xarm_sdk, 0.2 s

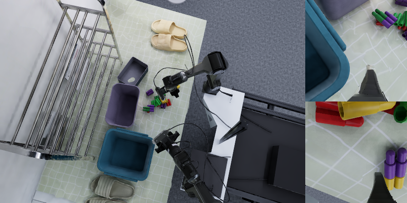R 222 -218 50, -13 -25 -96, 69 -72 9, 42. L 222 96 191, 48 -44 -76, -58 -81 10, 46. Camera 239 219 1309, 6 -25 -97, -97 -26 0
right.set_servo_cartesian([222.2, -218.2, 50.3, 174.5, 15.4, 42.3])
right.set_gripper_position(357)
left.set_servo_cartesian([221.8, 96.4, 191.0, 172.4, -39.9, -30.5])
left.set_gripper_position(388)

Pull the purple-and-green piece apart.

right.set_servo_cartesian([257.2, -152.9, 82.4, 168.4, 3.8, 29.6])
right.set_gripper_position(374)
left.set_servo_cartesian([221.7, 96.3, 190.9, 172.4, -39.9, -30.5])
left.set_gripper_position(375)
